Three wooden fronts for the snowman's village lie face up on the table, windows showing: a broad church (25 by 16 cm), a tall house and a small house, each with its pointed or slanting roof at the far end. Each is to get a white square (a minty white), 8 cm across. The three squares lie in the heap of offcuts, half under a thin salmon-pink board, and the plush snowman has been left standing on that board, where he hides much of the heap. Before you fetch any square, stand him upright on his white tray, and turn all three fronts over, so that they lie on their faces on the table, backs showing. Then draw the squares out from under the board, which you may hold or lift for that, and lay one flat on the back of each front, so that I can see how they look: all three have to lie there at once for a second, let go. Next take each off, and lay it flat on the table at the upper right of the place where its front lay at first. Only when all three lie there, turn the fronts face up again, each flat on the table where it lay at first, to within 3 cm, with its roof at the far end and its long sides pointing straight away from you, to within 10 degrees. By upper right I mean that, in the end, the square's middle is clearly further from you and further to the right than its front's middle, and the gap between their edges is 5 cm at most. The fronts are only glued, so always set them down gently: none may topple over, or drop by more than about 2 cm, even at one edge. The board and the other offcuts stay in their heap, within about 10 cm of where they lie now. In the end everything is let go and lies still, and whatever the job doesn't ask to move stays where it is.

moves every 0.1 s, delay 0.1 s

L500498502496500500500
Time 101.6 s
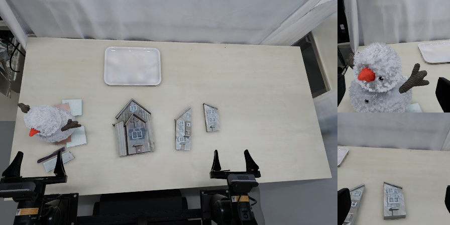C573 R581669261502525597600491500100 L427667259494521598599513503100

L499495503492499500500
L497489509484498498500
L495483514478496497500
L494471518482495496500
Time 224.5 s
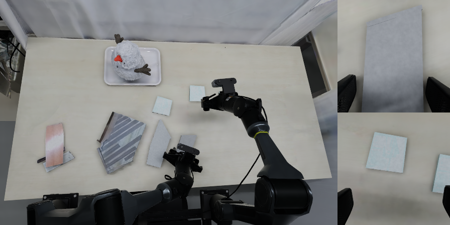C573 R577687313490589543598502520095 L548717262518585550593502463075

R511461473514491500500 L502500502499500499460
R504478485508494500500 L501500502499500499460
R500490492503496500500 L501500501499500499460
R497497496 L500500500500500500460
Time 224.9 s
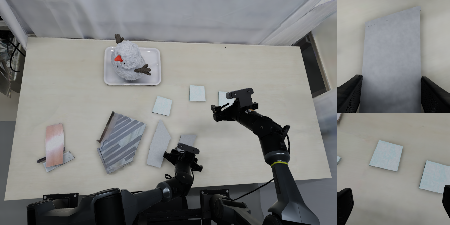C573 R581675306485582556596499528095 L548717263519585549593501464062

R497498497
R498498497
R498498497
R498498498
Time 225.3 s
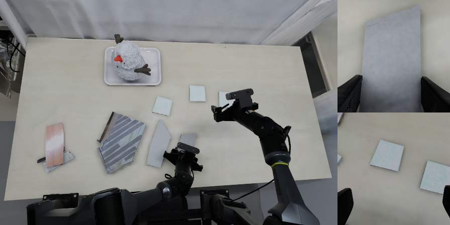C573 R580675305484582555596499529095 L548717263519585549593500464062

R499499499
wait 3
L500494500
L500487500
L496471503497498496490
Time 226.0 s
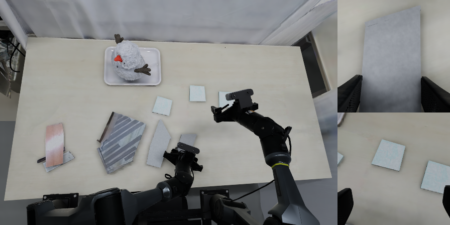C573 R580674305484582555595499530095 L548717263519585549593500463062

L492455507495495493490
R492498498497504505500 L482443517488486483490
R484496497493508510500 L472441525481479475490
R466492495486518522500 L464446531475473469490
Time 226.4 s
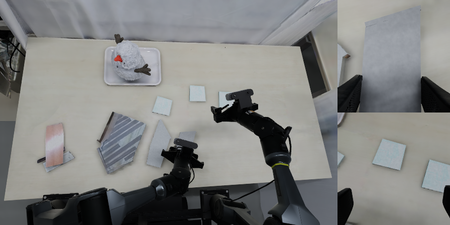C573 R579674304483582554596502527095 L544705265523587543596488473062

R452487494481524529500 L464449532473471465490
R442487491476529536500 L467454529474473465490
R438488490473532538500 L470456527476474466490
R436489490471533540500 L473458526479476468490
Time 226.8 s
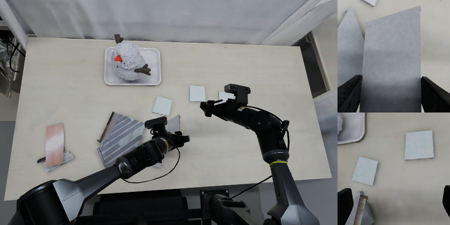C573 R565669302469584544593536498095 L531690276543586528586452516062

R434487491471533541500 L474458526480477469490
R434487492471533541500 L472456528479475468490
R434486492471533541500 L469454529477473466490
R435486493472532541496 L465452531475472464490
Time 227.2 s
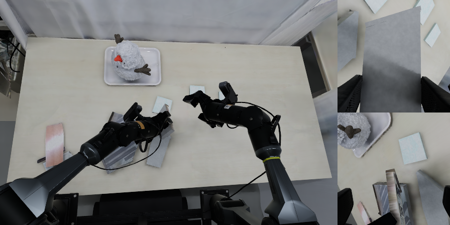C573 R544664298447577534560563451095 L522677285564573524555435553062

R437487492472532540500 L464451530474472463490
R450490496477526532500 L471458523479477469490
R463491498483521524500 L479466516483483476490
R480493500491512513500 L490478505491492486490
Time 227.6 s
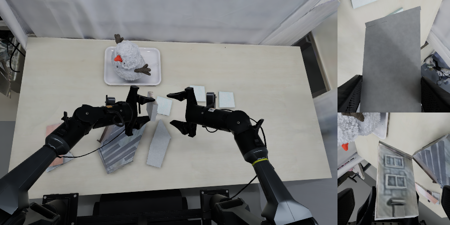C573 R524660295428560534510558419092 L509663298579552533504442582062

R490497501496507506500 L497487498495498493490
R496499501498503502500 L501492495498500496490
R498500500 L501494495
R498500500 L501494495
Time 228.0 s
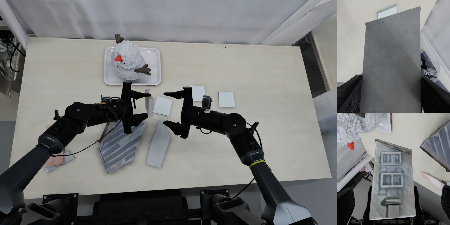C573 R522659296427558536502555417092 L508662298580550533499446584062

R498500500 L501494495
L501495496
L501497498
hold
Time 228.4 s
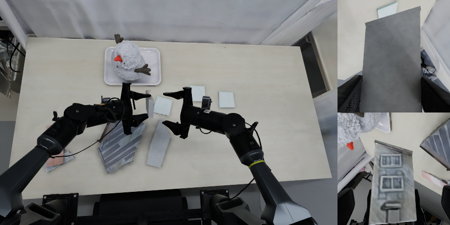C573 R521659295427558536502555416092 L508660297581548533498446584062

hold
hold
R495505505
R491511510
R483519517
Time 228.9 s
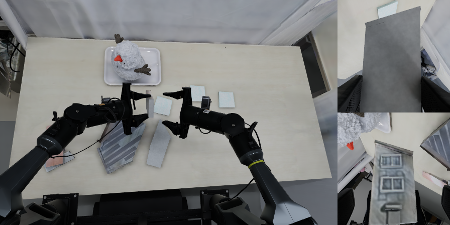C573 R521660296427558537502555416092 L508660297581548533498446584062

R477526523
R475525522
R476522519500500501500
R482516514
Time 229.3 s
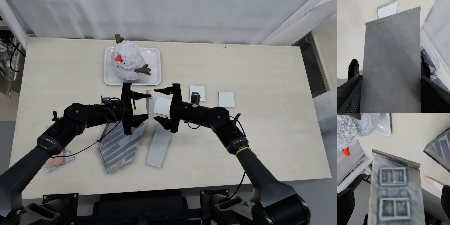C573 R514667302427558536502554416092 L508660297581548533498446584062

R486512510
R492507506501499500489
R496504504501499500489
R498502502501499500494
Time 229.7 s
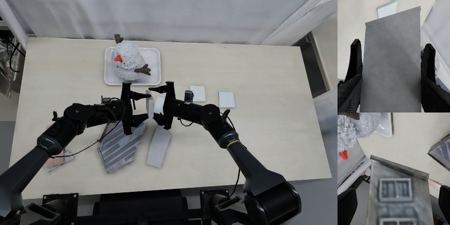C573 R510670305427558537501554416084 L508660297581548533498446584062

R499502502
R499502502
R499502501
R499502501500500500492
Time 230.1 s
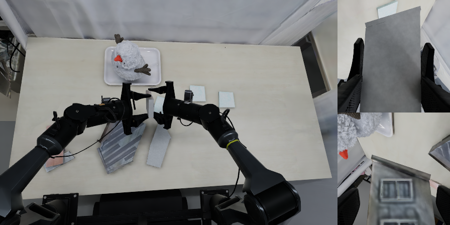C573 R509671305427558537501555416081 L508660297581548533498446584062

R500501501500500500492
hold
hold
hold
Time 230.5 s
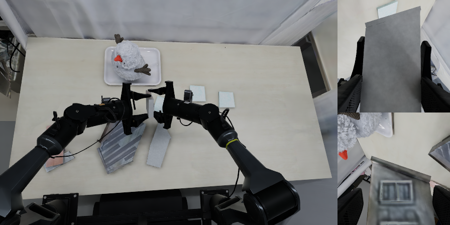C573 R509671305427558537501555416073 L508660297581548533498446584062

hold
R500500500500500500460
R500500500500500500460
R500499500500500500460
R501499501500500500460
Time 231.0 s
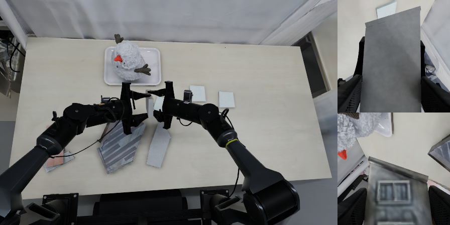C573 R509671305427558536502555416063 L508660298581548533498446584062

R501499501500500500460
hold
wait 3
L500501499500500500522
L500500499500500500522
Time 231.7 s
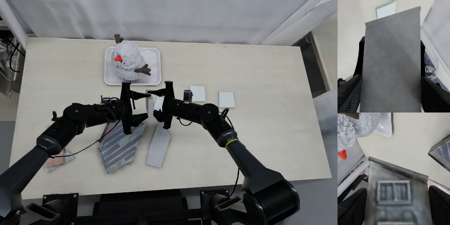C573 R509671305427558536502555416063 L508660298581548533498446584063

L500501499500500500517
R500501498
R500502498
R500502498
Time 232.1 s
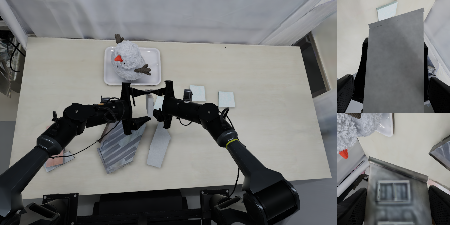C573 R509670305427558537502555417063 L508660297581548533498446584082

R500501498
R500501499
R500501499
L494496498
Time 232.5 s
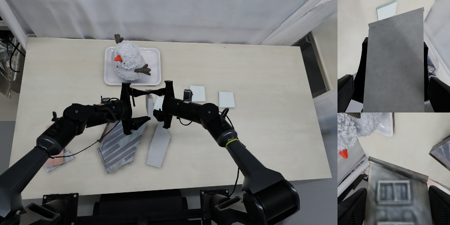C573 R509670305427558537502555417063 L508660297581548533498446584082

R500501499 L488492495
R509506499504499494490 L478482490500501502500
R518510500508498487490 L470474487501502504500
R536518501518496474490 L478466483506507511500
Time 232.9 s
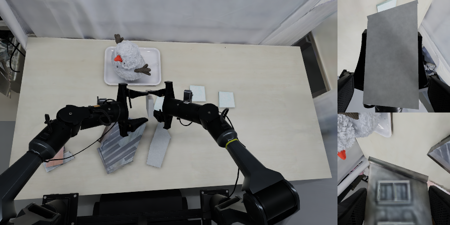C573 R510673304429560535506556417063 L503654294582548532500444583082

R551521505526494464490 L489461480511512517500
R562524507531491457490 L502471478517518524505
R565525508531488454490 L510485474521523530505
R568525508528484455490 L514507473524526534500
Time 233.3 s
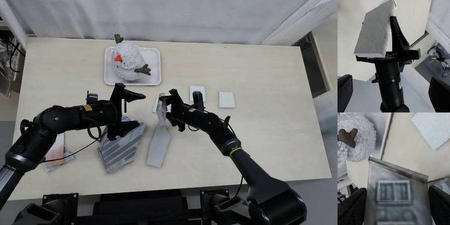C573 R525681304449573546535566434063 L502644287577558527524436573085

R569525508524481455490 L514520474525526535500
R572525509525480453490 L514535477526526535500
R574525510528479451490 L515545479527525536500
R575525510526477454490 L517557481527525535506
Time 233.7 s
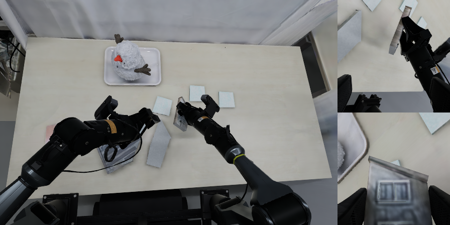C573 R548693304477579557577551462063 L508650275558579522569439538086

R574525511521477457490 L517565483527525534506
R569527510515478464490 L518570485526525532505
R563528509512479468490 L519571485526524530500
R544529508509484479490 L518570487523521526500
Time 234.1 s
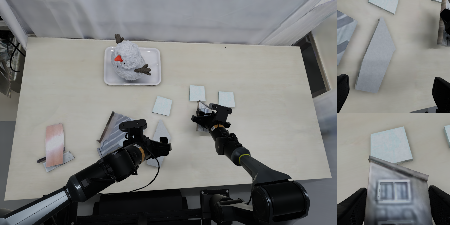C573 R573704305496573569598514490063 L512672266532590531594467498093

R526529507507489487490 L518569488521519522500
R511525507506494494490 L515555493516515516500
R504520506505496497490 L513542495512511511500
R502512506504498498490 L509523499507506505500
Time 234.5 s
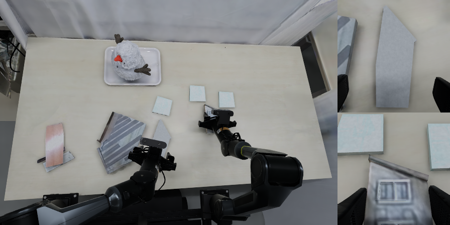C573 R582715306498570571600501502063 L516693261516588544596496473093

R501506505504499499490 L506511501503503501500
R500502504503499499490 L504505502
R501502503 L504504501
R501502502 L503504502
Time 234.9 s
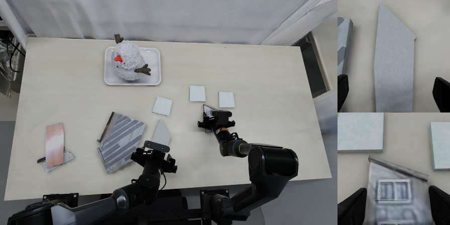C573 R582718307498568573600500503063 L517696261515587547595500470093

R501501502 L503504502
R501501501 L503504502
R501502501 L501503501
R501502501
